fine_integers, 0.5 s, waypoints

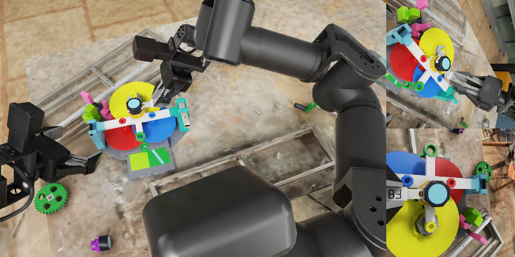R 473 -32 269, 5 52 -86, 99 -12 -1, 19. L 376 161 327, 50 -65 -58, -80 -61 0, 106. Camera 12 44 877, 48 -18 -86, -35 -94 0
47299,-3205,26937,-20379,-17974,-5572,1947,37574,16052,32670,22197,-11026,11545,10639

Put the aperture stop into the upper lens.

47353,-2482,27024,-20221,-18085,-5837,0,37546,16044,32664,22195,-11031,11544,10660
